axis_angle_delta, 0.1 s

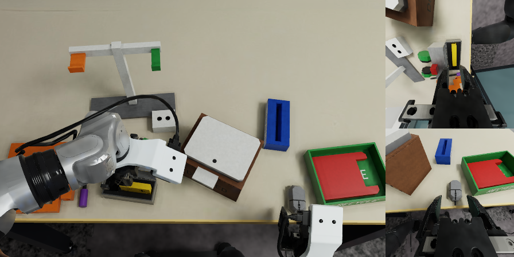R 225 -219 29, 86 -6 -50, -8 -100 -2, 57. L 282 106 95, -2 -3 -100, -99 15 1, 23. Camera 78 -9 677, 46 -1 -89, -1 -100 0

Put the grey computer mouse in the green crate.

right position: 0.1 -0.4 0.1; rotation: -0.88 -0.11 -0.46 1.2; gripper: 5.7
left rotation: 0.22 0.68 -0.70 0.2; gripper: 2.3
